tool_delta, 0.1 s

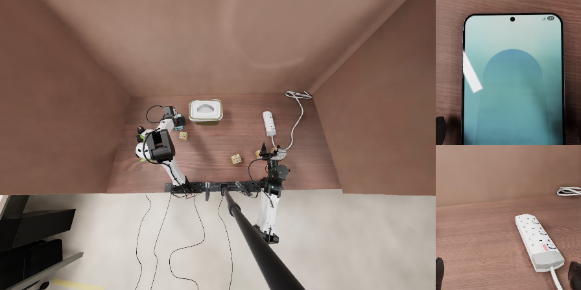R 328 715 220, 9 11 99, 99 9 -10, 84. L -317 876 463, -10 89 45, 98 0 22, 94. Camera 891, 0 95 30, 100 0 0

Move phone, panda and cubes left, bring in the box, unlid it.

R509497498501503498499 L514500487501504499501
